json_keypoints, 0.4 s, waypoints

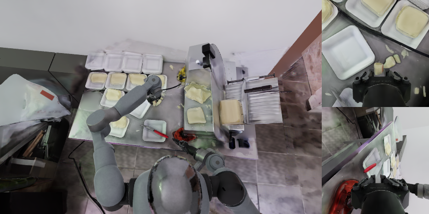R 275 -61 121, 58 64 -50, 34 37 87, 15. L 563 47 54, 9 2 -100, 44 -90 2, 29. Camera -3 30 1306, 39 -2 -92, -6 -100 -1
{"right": {"points": [205.4, -138.3, 181.2, 269.3, -67.6, 106.1, 281.1, -54.6, 136.7]}, "left": {"points": [552.3, 44.8, 173.6, 573.4, 24.9, 54.6, 551.9, 68.7, 53.5]}}

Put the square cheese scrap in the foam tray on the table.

{"right": {"points": [205.3, -138.2, 181.2, 269.2, -67.8, 105.8, 281.3, -54.4, 137.2]}, "left": {"points": [530.0, 123.4, 172.4, 539.4, 96.0, 54.0, 546.4, 138.3, 52.6]}}
